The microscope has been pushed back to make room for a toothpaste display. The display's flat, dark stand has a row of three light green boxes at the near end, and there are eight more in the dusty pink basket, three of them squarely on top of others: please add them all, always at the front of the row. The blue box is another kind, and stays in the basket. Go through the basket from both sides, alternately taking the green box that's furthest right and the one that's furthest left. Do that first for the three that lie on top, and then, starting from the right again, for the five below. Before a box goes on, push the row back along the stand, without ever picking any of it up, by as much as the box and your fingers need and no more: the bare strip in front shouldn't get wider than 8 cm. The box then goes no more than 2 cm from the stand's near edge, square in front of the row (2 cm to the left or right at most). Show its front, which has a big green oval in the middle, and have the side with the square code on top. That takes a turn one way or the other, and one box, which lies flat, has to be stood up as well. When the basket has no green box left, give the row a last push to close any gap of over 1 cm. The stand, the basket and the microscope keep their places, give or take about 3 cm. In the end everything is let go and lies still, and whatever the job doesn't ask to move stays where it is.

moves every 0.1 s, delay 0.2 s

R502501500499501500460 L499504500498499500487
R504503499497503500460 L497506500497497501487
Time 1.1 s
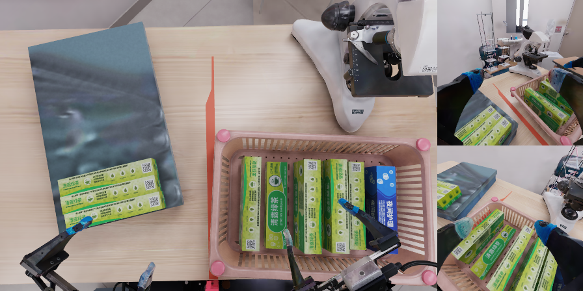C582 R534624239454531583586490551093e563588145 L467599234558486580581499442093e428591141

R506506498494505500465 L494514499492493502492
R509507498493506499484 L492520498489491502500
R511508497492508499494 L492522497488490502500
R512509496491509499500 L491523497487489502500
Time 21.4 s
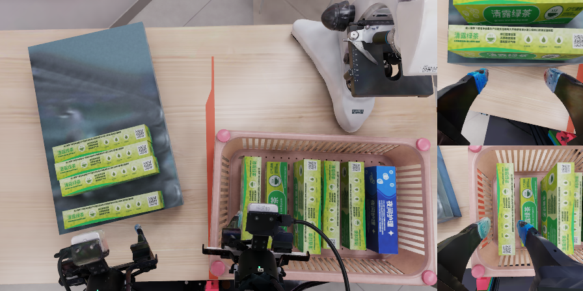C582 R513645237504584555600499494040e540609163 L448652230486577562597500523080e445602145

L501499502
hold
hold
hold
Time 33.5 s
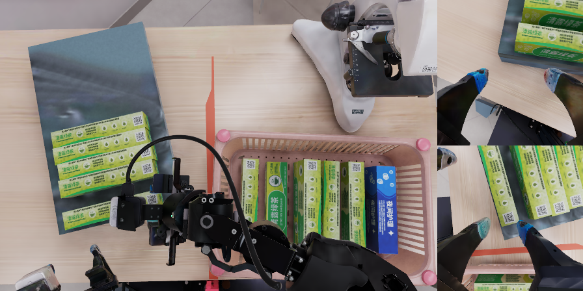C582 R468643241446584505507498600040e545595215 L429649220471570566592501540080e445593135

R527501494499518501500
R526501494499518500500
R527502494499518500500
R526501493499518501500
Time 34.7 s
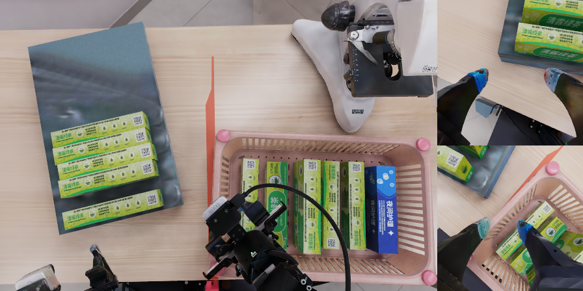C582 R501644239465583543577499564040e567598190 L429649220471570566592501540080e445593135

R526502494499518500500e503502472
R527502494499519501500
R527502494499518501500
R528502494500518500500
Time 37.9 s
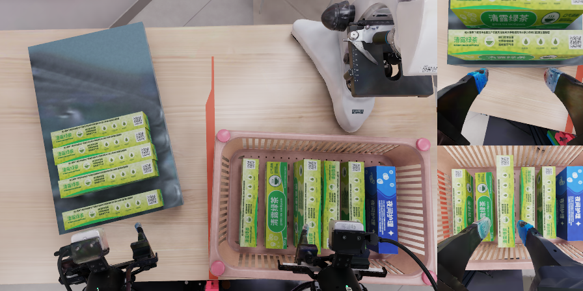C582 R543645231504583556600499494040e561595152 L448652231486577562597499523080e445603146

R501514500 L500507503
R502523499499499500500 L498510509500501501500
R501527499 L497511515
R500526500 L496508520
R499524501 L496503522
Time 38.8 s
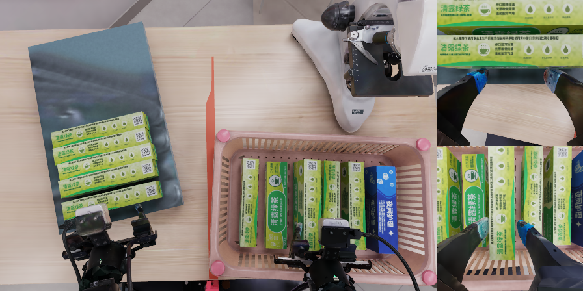C582 R544659230504583555600499495040e558598152 L447657240486578561598500522080e445608155

R499494502501500500472 L493497523
R499486502501500501475 L493496523
R500473503501500500475 L494495518503500501500
R502464504502500499475 L495495513
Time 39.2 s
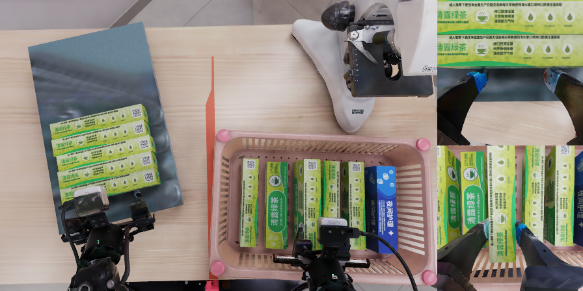C582 R544659230503584555600499495026e558598153 L446658246486579560598500522080e445610161

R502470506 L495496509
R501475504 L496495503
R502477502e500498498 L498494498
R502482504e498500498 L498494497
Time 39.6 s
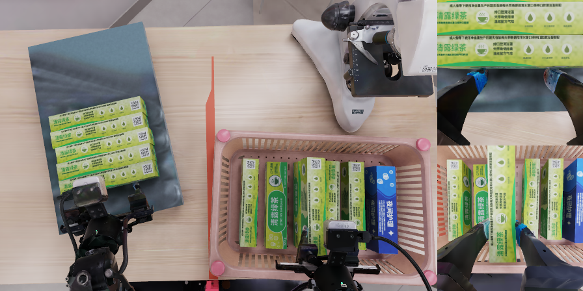C582 R543649230502584554600500496026e560596151 L445658250487578561598500522080e445611165

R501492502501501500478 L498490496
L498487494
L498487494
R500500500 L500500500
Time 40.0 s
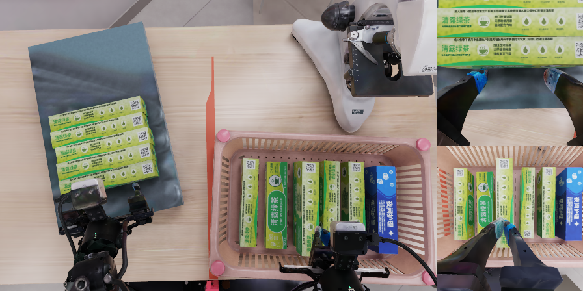C582 R543643231503583555600500496000e561595151 L445655249487577562598499521080e445611163

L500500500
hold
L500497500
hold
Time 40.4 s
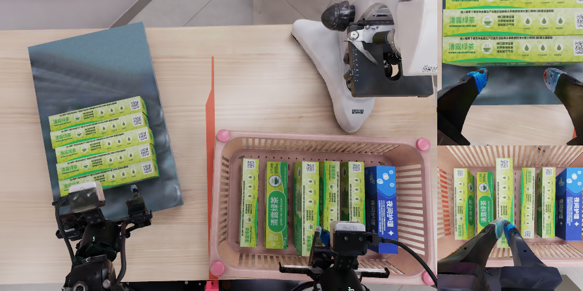C582 R543643231503583556600499495000e560596151 L445654249486577562598500522080e444610162

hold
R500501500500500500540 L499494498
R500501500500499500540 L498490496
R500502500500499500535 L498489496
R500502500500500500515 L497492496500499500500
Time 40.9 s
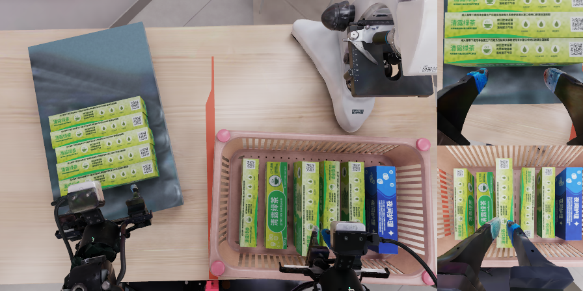C582 R543643231503583556600499495020e560596151 L446652249486577562598500522080e444610162

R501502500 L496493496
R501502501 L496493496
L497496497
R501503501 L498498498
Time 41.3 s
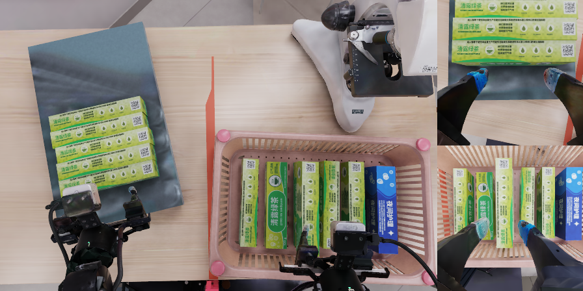C582 R543644231503583556600499495044e560596151 L445649248487577563598499522080e444610161

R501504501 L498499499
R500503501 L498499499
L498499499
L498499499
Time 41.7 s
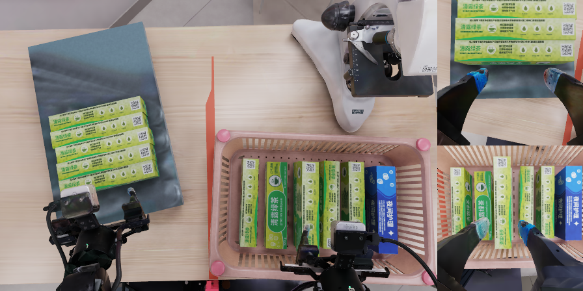C582 R544645231504583555600499495044e560596151 L445648247487577563598499522080e443610161

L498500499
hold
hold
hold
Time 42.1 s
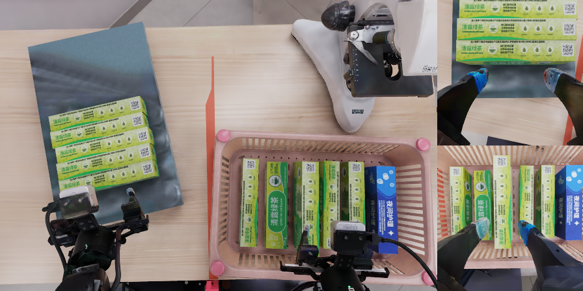C582 R544645231504583555600499495044e560596151 L445648247486577563598499522080e443610161

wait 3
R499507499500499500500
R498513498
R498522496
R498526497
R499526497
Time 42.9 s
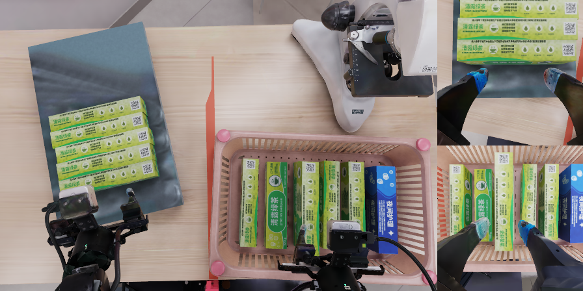C582 R543648231503583556600500496044e559596151 L445648247486577562597500522080e443610161

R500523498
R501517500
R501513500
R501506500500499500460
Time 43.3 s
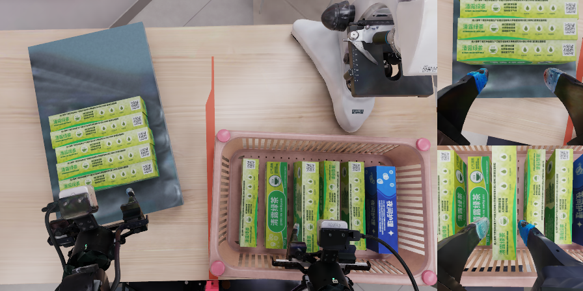C582 R542657230502583555600500496044e557598151 L445648247486577562597500522080e443610161

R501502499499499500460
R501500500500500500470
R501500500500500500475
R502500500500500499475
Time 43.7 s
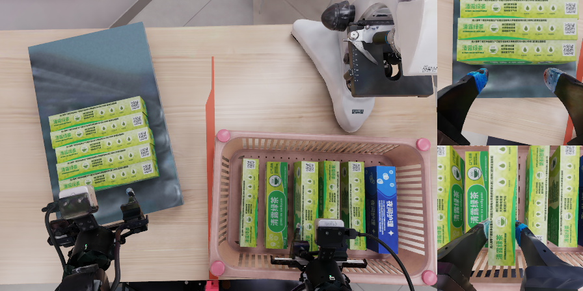C582 R542660230502583555600500497026e556599152 L445648247486577562597500522080e443610161

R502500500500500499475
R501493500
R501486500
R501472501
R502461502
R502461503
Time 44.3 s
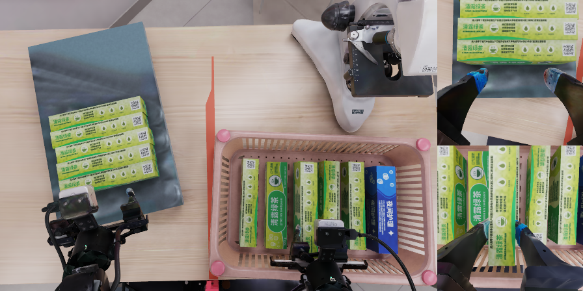C582 R542657229501584554600500497026e557598151 L445648247486577562597500522080e443610161

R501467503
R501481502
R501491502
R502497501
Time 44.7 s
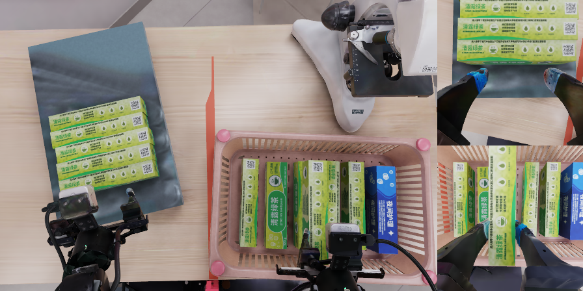C582 R542645230502584554600500497026e560595150 L445648247486577562597500522080e443610161

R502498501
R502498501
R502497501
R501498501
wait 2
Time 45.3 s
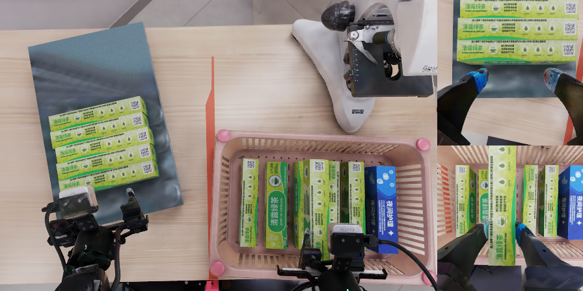C582 R542644230502584555600500497026e560595150 L445648247486577562597500522080e443610161

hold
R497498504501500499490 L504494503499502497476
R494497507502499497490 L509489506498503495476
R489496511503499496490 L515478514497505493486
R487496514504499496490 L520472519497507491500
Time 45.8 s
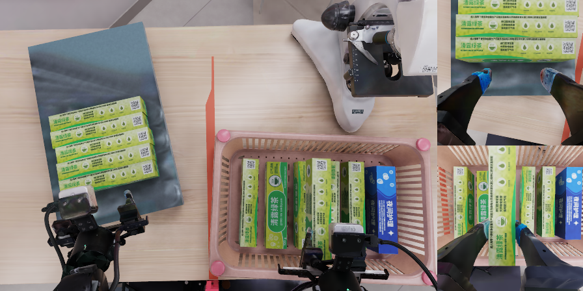C582 R543643230504583556600498496026e560596151 L445648246488579561598498522064e443610162

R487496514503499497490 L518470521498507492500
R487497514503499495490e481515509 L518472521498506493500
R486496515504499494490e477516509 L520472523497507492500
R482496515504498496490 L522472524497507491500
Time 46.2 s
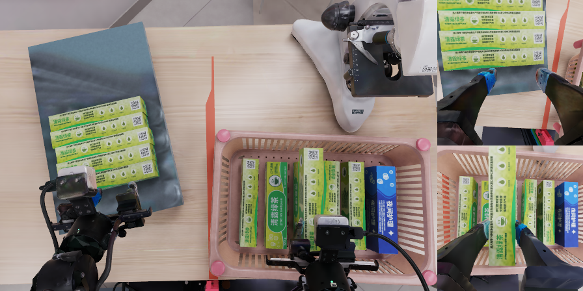C582 R539641235510579560599490497026e558600155 L452639252502583555598488515056e442611172

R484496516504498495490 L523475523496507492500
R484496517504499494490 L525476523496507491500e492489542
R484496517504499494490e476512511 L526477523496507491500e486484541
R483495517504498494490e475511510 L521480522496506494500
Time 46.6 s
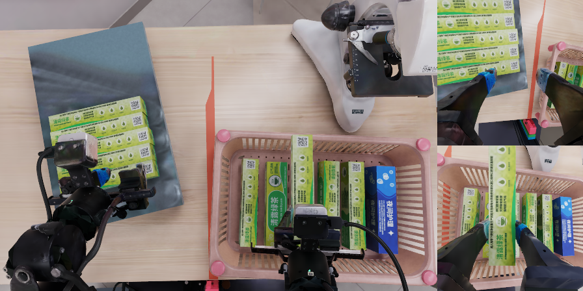C582 R534639241516574565598481498026e551605159 L461629259517585549597476507056e441610187

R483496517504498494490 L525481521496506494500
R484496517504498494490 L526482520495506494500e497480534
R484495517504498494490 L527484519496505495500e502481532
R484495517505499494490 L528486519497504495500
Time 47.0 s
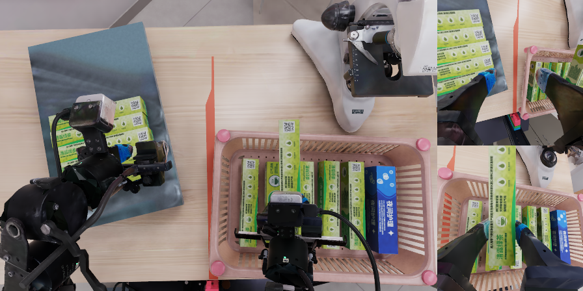C582 R529637248521568570596472498026e543608164 L471622267532585542594465501056e439604201

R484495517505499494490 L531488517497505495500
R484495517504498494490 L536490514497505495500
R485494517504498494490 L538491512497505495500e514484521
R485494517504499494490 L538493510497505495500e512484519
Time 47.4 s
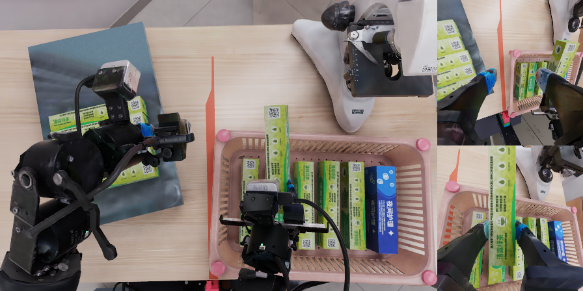C582 R523635254526561574593463497026e538610169 L481617274539585535591459499056e442598211

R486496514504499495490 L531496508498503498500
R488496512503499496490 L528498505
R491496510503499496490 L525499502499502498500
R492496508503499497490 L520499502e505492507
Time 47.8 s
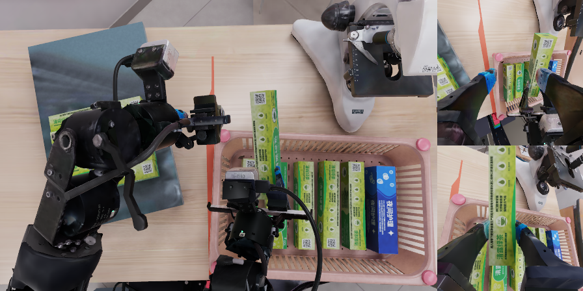C582 R519634259530556578590457496026e534611174 L492615277545584531589454496056e447594217

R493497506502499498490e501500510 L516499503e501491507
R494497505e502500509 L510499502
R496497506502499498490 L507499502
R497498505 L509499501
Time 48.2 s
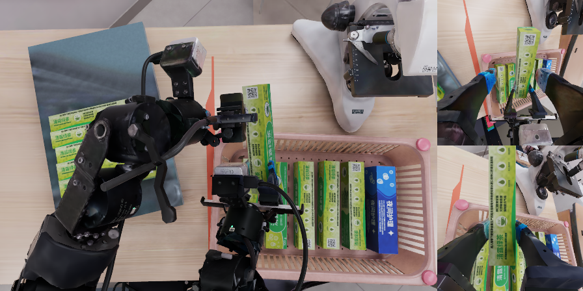C582 R516633262531552579589454496026e533611177 L501615278547583529588452495056e450591220

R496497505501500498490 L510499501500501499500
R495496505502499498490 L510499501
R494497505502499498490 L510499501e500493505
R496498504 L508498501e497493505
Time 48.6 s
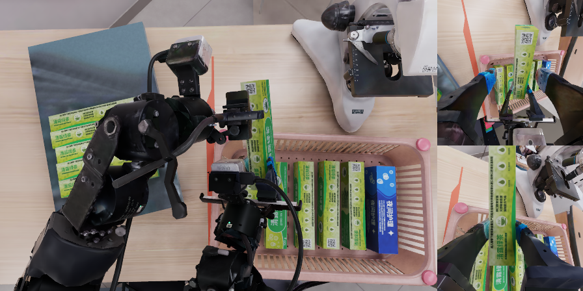C582 R516632263532551580588452495027e533611179 L503616279547583529587452495056e451591220

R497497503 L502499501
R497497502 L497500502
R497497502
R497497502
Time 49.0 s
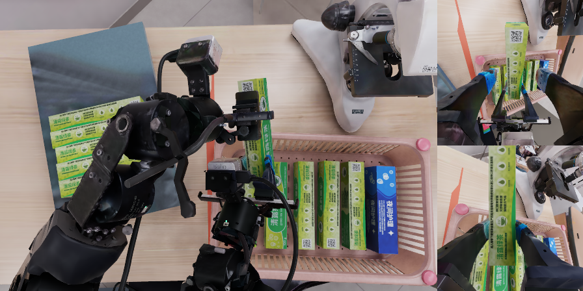C582 R515633264533550580587451495027e532611179 L506615278548583529587451494056e451589221

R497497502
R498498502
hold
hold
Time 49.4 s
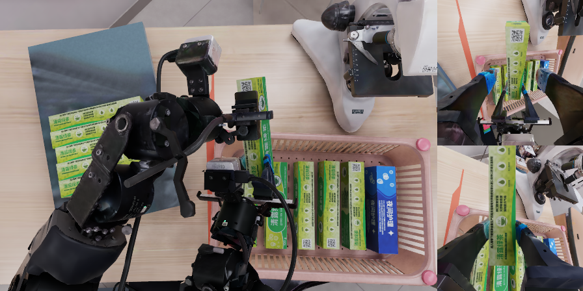C582 R515632264532549581587451495027e532611180 L506615279548583529587451494056e451589221

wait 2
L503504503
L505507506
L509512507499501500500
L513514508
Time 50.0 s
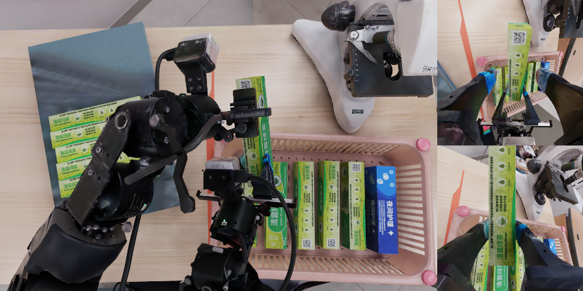C582 R515632264532549581587451495027e532611180 L505616280547583529587452496056e452589222

L514516507
L514516505
L511512503
L509509501e505494503
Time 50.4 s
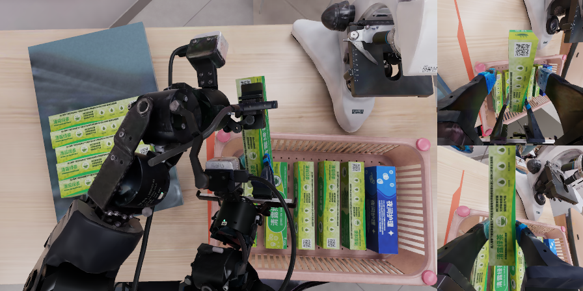C582 R515632264532549581587451495027e532611180 L509622283547583529588452496056e456588222

L506504501500501500460e501495503
L501502500500502501460
L501499500500501500460
L500500500500500500472
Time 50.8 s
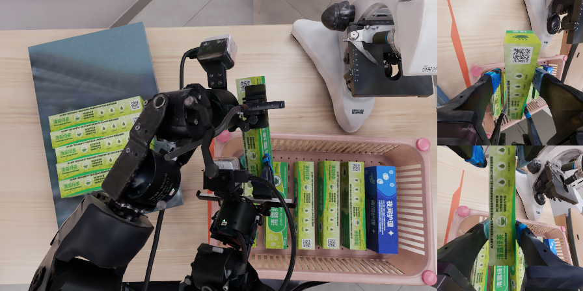C582 R514632264532549581587451495027e532611180 L512625284548583528587451495036e458587223

L501500500501500500475
L501500500501501500475
L501500500501501500475
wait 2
R500500500500500500526
R500500499500500500526
R500500499500500500521
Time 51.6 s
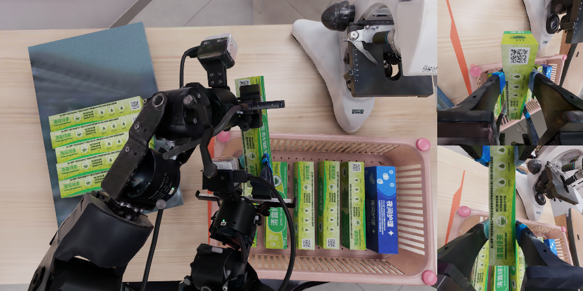C582 R514632264532549581587451495028e532611180 L512625284548583528587451495026e458586223

R499503498 L502499498
R499503498 L502499498
R500503499
R500503499
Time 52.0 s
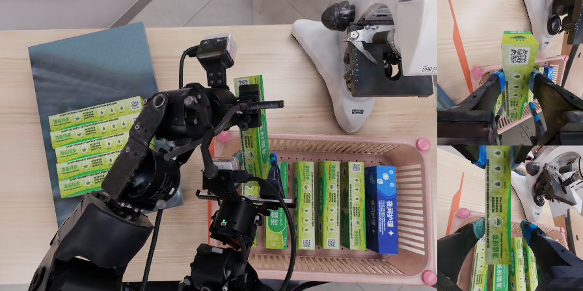C582 R514631265533547582587450494051e532611180 L511625284547583529588452494026e458586223

R498499495
R496496491
R494489482499500501500 L500500502501501501490
R491485475e500500486 L499500505503503502490
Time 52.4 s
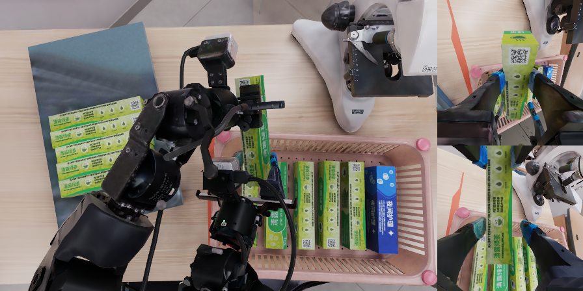C582 R514630264533547582587450494051e532611179 L512625284548583528587452494026e458586223

R501479477495498504500e506500488 L496502509507506504490
R513475482492497506500 L494500514511508506490
R515481491496500504500 L496499510508505505490
R519490493496501504494 L493499509508506506490
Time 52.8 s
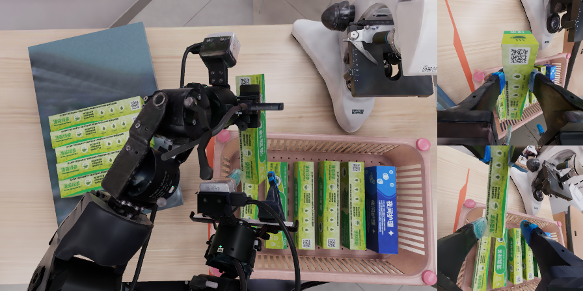C582 R513624256530553579588453499051e533611175 L511626286548582530588454486026e458586224

R525497490492501505494 L491498510510510507490e492490506
R533496489493503505500 L486497509510512509490e488489506
R532499488494502505500 L478497508509511511490
R532505486494503504500e510497482 L476497501507512510490
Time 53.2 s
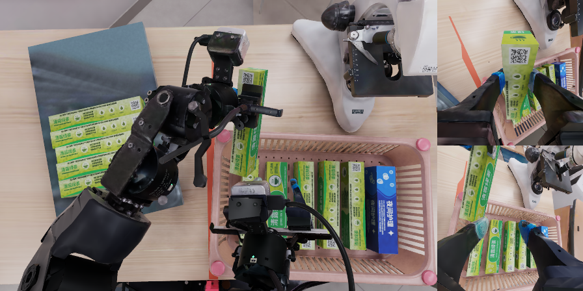C582 R521620252526562574592460502046e537611174 L511626288547582533587463469027e457584225

R533508485494504503500e506496479 L476495496506514510490
R530514484494504504500 L473495490504514511490
R530516485496504504500 L470494487502514511490
R531518485496504504500 L469495483500514510490
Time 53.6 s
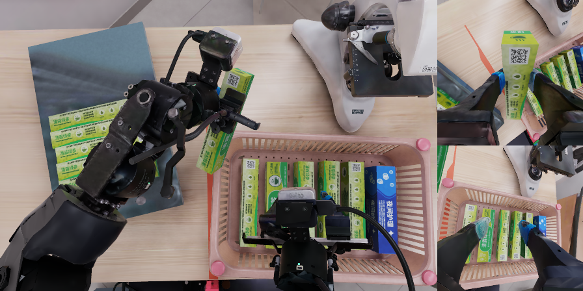C582 R533623247523570568594467502046e542609168 L502625286542586531584477451027e450582225

R530518485496504504500 L468495481499513510490
R520511490498503501500 L480497488500508506490
R519512491498502501500 L481498487499508506490
R521516489497502504500 L476500480497511507490
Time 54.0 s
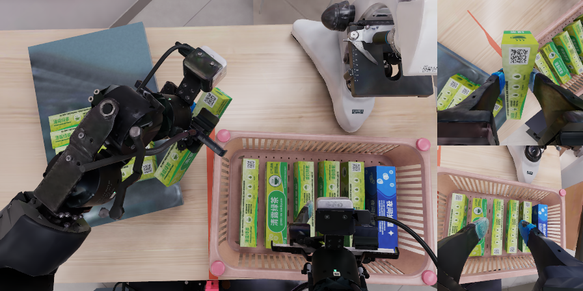C582 R543629243521574563596473499046e548606160 L491624279535591522575486436027e441581224

R522515489497503502500e501494487 L477500484498509507490
R520515490498502502500e500494488 L477502484498508507490e481491495
R520517489498502505500 L476504478497511507490e479490494
R520516489497502503500 L476503483498509507490
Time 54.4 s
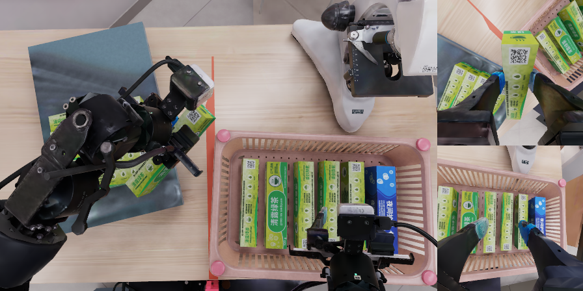C582 R550633240519576562597477498046e550603155 L484624271531594514567489426027e435580222

R522515490497502503500 L476504483498508507490
R522516490497501506500 L476506478497511507490
R523515490497501504500 L478507480497509507490
R523515490498501504500 L478512480497509507490
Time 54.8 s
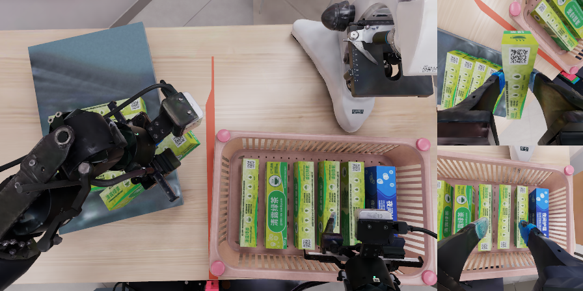C582 R556639237513579559599486497046e551601151 L476626263524597506556491418027e428578219

R523517489498501506500 L477514477497511507490
R522515489497502504500 L478513480497508507490
R518515492498501503500 L480516482499508508490
R513516495499500504500 L481519482500510509490
